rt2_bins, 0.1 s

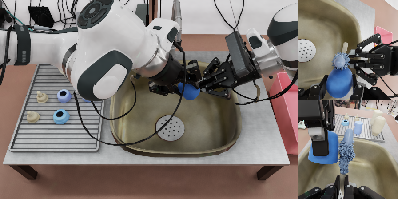R 441 -129 286, -2 80 -60, 99 11 13, 12. L 402 -91 334, 18 -56 -81, 6 -82 57, 48. Camera -1 7 873, 56 1 -83, 2 -100 0

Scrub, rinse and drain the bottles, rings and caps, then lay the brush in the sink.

0 128 124 123 129 128 128 255 127 129 128 128 127 128 231
